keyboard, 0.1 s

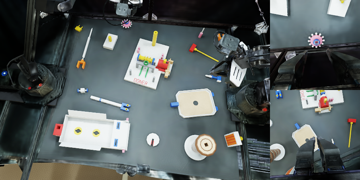R 286 593 313, -48 85 22, 42 0 91, 3. L -35 711 695, -1 100 0, -99 -1 11, 45. Camera 802, 1 93 38, 100 -1 0

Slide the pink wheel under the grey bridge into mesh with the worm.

R> x1 L> f2 w1
